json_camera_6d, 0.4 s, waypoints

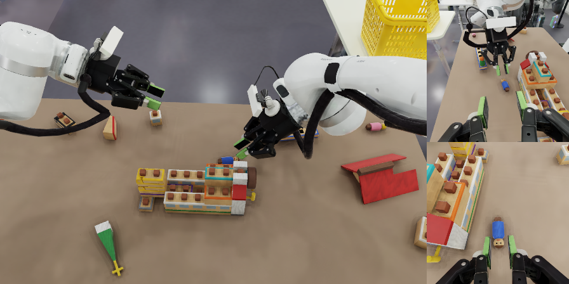R 72 20 911, -70 52 49, -14 -77 62, 28. L -133 -104 828, 91 34 24, -5 67 -74, 45. Camera 778, 0 -62 -78
{"right": {"position": [0.072, 0.020, 0.911], "rotation": [-0.697, -0.372, -0.612, -0.135, -0.771, 0.623], "gripper": 0.028}, "left": {"position": [-0.133, -0.104, 0.828], "rotation": [0.414, -0.656, -0.631, -0.052, 0.675, -0.736], "gripper": 0.045}}

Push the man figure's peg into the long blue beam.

{"right": {"position": [0.039, 0.046, 0.934], "rotation": [-0.696, -0.373, -0.613, -0.135, -0.771, 0.622], "gripper": 0.042}, "left": {"position": [-0.133, -0.104, 0.828], "rotation": [0.414, -0.657, -0.630, -0.052, 0.674, -0.737], "gripper": 0.044}}
